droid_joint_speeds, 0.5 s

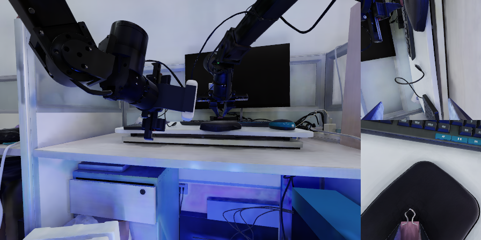R joints 19 130 114 -35 18 21, 574 -155 115, 64 -10 -76, -14 -99 1, 16. L joints -44 102 42 48 -21 88, 386 26 136, 90 -36 -24, -22 10 -97, 59. Camera -41 -8 126, 100 0 -4, 0 -100 -1

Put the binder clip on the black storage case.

[0.00, 0.04, -0.02, 0.07, 0.00, -0.01, 0.97, 0.00, 0.00, 0.00, 0.00, 0.00, 0.00, 0.32]
